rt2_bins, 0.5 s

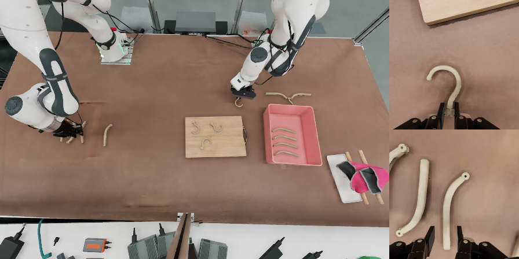R 580 -616 41, 0 0 -100, -32 95 -1, 35. L 315 295 21, 0 0 -100, -20 -98 0, 17. Camera 839 27 932, -32 0 -95, -1 100 0

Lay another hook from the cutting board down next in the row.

0 126 126 118 128 128 130 153 129 128 128 127 128 128 255
